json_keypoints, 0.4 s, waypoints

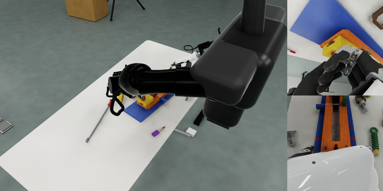R 352 -219 58, 9 76 -65, 99 -11 0, 88, tips -34 87 226, -23 191 197, -40 120 158, -60 125 150, -80 130 142. L 387 72 83, -51 -39 -77, 61 -79 0, 33, tips 36 121 223, 31 170 207, 41 123 159, 61 128 151, 82 134 144. Camera -118 796 841, 43 -62 -65, -82 -57 0
{"right": {"points": [341.2, -309.6, 135.4, 298.1, -212.7, 57.6, 405.3, -225.0, 57.7], "thumb": [-34.4, 87.2, 225.9], "index": [-23.2, 191.2, 197.5], "middle": [-39.5, 119.9, 158.5], "ring": [-60.1, 124.9, 150.0], "little": [-80.2, 130.0, 142.2]}, "left": {"points": [448.2, 119.8, 175.1, 403.7, 51.5, 83.1, 371.1, 93.5, 83.1], "thumb": [36.2, 120.6, 223.2], "index": [31.1, 169.9, 207.3], "middle": [40.9, 122.6, 159.0], "ring": [61.3, 127.7, 150.9], "little": [81.7, 134.4, 144.4]}}

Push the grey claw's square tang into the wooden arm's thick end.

{"right": {"points": [341.2, -309.5, 135.5, 295.5, -212.4, 57.5, 407.7, -225.2, 57.7], "thumb": [-34.6, 88.5, 225.9], "index": [-23.8, 189.9, 198.3]}, "left": {"points": [453.1, 124.3, 209.7, 411.5, 53.6, 117.1, 374.5, 100.9, 117.0], "thumb": [36.2, 121.3, 223.1], "index": [31.3, 169.2, 207.3]}}
